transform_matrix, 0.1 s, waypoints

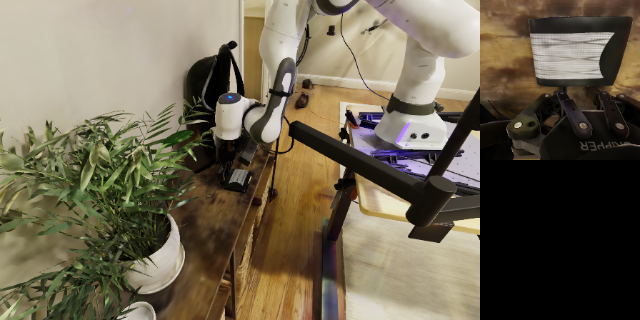R 579 189 12, 9 0 -100, 4 100 0, 40. Camera 340 848 656, 20 -76 -62, -97 -26 0
matrix: -0.995 0.043 0.092 0.579 0.043 0.999 -0.001 0.189 -0.092 0.003 -0.996 0.012; gripper: 0.040

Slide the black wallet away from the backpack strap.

matrix: -0.995 0.049 0.084 0.545 0.049 0.999 -0.003 0.190 -0.084 0.001 -0.997 0.016; gripper: 0.041
